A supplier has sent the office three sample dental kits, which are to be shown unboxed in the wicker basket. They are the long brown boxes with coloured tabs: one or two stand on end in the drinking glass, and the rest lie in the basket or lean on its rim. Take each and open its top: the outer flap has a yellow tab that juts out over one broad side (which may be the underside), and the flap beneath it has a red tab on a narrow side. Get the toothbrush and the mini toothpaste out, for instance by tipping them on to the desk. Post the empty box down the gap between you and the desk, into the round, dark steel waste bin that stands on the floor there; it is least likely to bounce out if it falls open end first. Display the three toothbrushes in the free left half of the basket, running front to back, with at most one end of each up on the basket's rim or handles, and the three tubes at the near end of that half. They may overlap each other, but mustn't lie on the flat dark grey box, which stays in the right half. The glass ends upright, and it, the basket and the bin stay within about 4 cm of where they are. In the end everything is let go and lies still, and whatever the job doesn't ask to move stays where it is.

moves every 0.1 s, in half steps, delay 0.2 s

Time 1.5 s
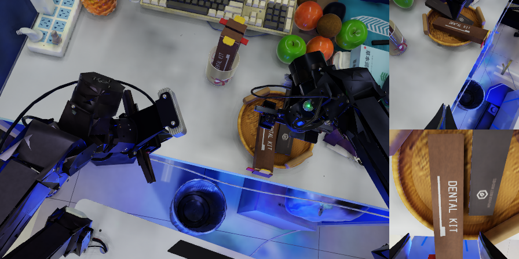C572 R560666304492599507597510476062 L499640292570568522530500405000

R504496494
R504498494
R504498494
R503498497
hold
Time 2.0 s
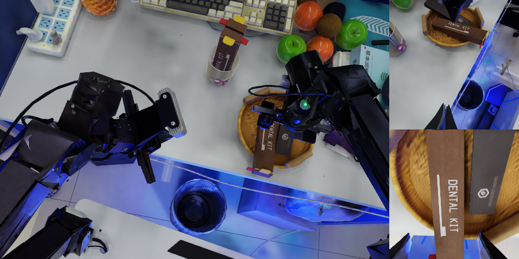C572 R560667304492600505596508475062 L499640292571567522529500404000

hold
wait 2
R497522499501500502500
R496542499502500506500
R492550503505500507500
R491544510508498510500
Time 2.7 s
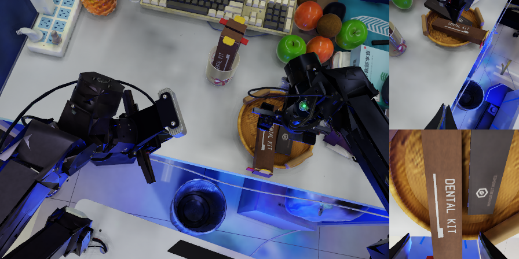C572 R560670303493600503596507475062 L499640292571567522529500404000

R491536510507498508495
R491532510506498506495
R490528508504498505494
R489528506
R492520503501498502472
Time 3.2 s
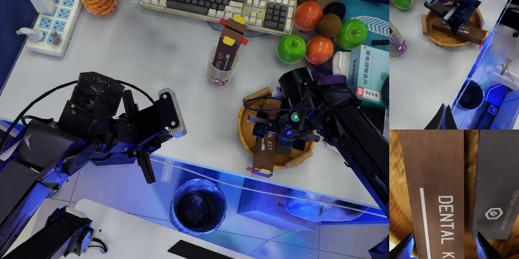C572 R560680303490599506596511474057 L499640292571567522529500404000

R494510502501498502473
R494502500501498502485
R494502500501498502485
R494502500501498502485
R494502500
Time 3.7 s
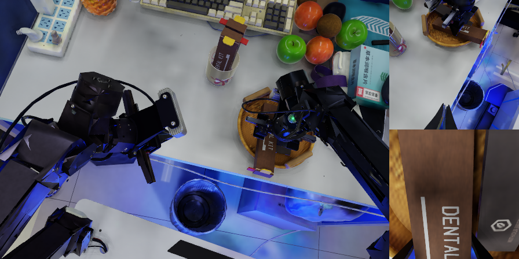C572 R559683304489599506596512474044 L499640292571567522529500404000

R494502502
R494502502
R496502499
hold
hold
hold
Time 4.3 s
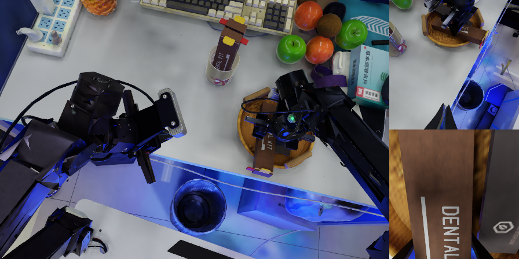C572 R559683304489599506596513475044 L499640292571567522529500404000

R501474497 L519502506515514499500
R503446497 L536502513529528498500
R513410500501500497490 L565504524552550497500
R525384504502498493490 L586504527568566495500
R540398505502496489490 L599504523582574493500
R551428501499494485490 L601504516588574491500
R539466497498498488490 L601504505591572487500
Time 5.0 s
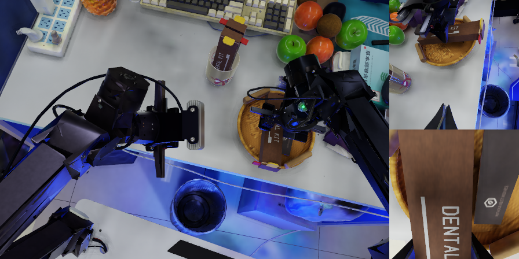C572 R559668306489599507597512477044 L512642295578560517496532405000

R522486497497500492490 L602504494592570485500
R509496497 L596504484591566481500
R508494497 L589504475588562480500
R508494497 L565502480570546482500
R508492499 L545500484552534486500
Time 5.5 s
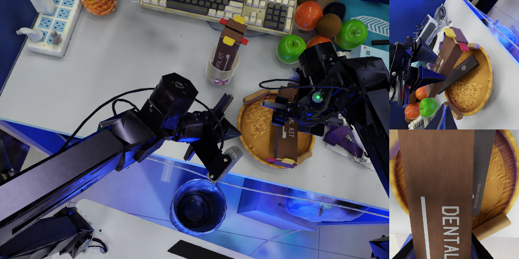C572 R565662306494600506597507479044 L536644294590544503461583460000

R506492500 L523498492529518492500
R504494501 L509498497511506496500
R504498501 L504496501
hold
hold
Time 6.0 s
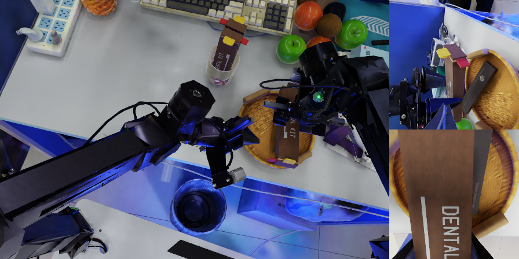C572 R565662306495600506597506479044 L544645291593538497462592493000

hold
hold
hold
hold
hold
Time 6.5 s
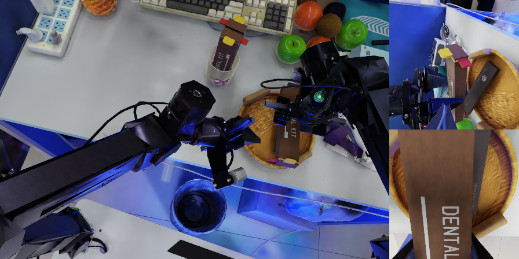C572 R566662306495600506597506478044 L544645291593537497463593494000

L519508493499498496500
L538516487497498492500
L555516487498498494500
L565510492
L564504495
L557500493
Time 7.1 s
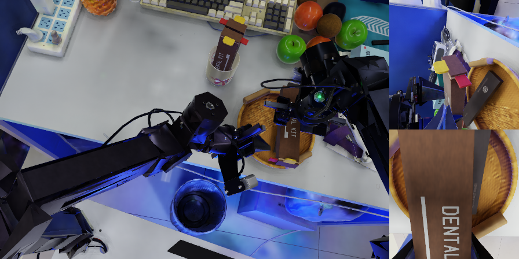C572 R566661306495600506597506478044 L552649288594535496465593492000

L533494486
L514490480
L500490475
L494490466
L496498463
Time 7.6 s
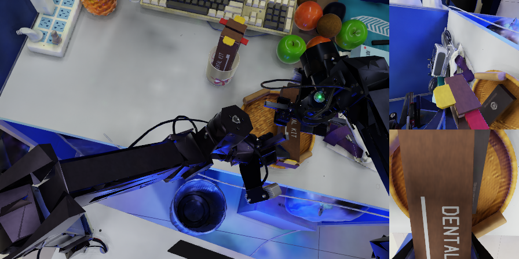C572 R566661305495600506597506479044 L561650284594535497465593492000

L496506463
L497516467
L496522472
L499520484
L500520494
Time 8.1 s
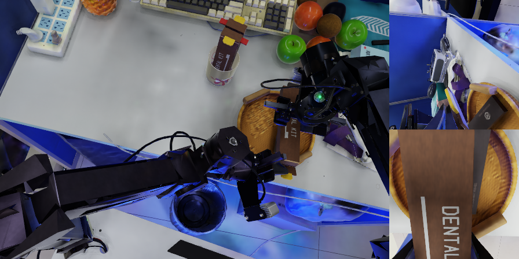C572 R566661306495600506597506479044 L559652276594534497465594493000

L490512501
L480506505
L455506516
L436510529
L449508543
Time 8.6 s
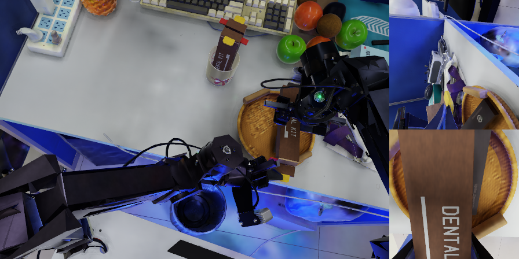C572 R566661306495600507597506479044 L557655275594534497466594492000

L472504552
L497504547
L516506539
L529502515
L534500499
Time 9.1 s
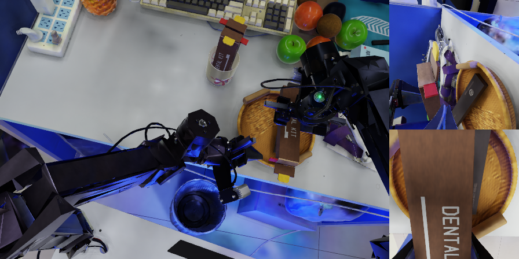C572 R566661306495600506597506478044 L549657286594534498466594492000

L520496485
L505492477
L497486473
L495480474
L497474478
